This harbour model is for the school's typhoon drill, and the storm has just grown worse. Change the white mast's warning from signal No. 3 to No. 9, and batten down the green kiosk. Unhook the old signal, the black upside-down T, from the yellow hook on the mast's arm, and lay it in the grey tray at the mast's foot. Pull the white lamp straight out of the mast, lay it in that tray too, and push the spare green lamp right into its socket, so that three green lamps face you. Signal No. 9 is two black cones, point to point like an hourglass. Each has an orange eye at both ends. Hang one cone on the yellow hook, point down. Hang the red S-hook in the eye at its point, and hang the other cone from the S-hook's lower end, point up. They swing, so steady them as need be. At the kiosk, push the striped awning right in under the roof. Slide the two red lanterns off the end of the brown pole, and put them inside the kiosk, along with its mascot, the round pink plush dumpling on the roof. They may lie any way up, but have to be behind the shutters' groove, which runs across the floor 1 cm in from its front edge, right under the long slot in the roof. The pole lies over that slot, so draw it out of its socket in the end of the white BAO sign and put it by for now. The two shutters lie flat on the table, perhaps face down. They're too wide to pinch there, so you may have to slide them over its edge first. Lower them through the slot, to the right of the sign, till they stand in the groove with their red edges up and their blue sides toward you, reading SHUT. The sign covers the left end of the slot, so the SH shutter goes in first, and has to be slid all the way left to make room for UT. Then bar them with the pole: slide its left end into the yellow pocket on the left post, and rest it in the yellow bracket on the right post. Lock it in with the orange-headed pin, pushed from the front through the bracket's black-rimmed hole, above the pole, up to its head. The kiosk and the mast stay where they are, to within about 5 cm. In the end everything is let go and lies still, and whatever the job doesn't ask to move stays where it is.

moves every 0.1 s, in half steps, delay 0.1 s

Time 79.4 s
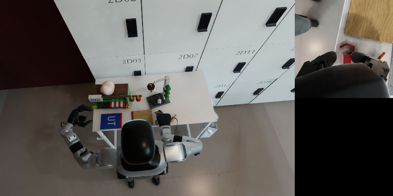C563 R514768346484598511472485595026e553724301 L416727344597516518481502598057e420724282

R506504495485508511500
R504504494489506507500
R504504496492504503500
R504504496496502502476
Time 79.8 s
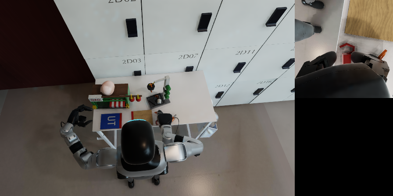C563 R514768345480598507475488596026e554724300 L416727344597516518481502598057e420724282

R502504496496502502476
R502502498496500500486
R502502498496500500490
R502502498498500500491
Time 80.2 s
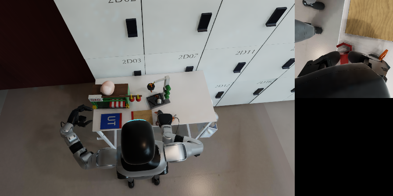C563 R514768345479598506475489596014e554724300 L416727344597516518481502598057e420724282

R502502498498500500491
hold
hold
hold
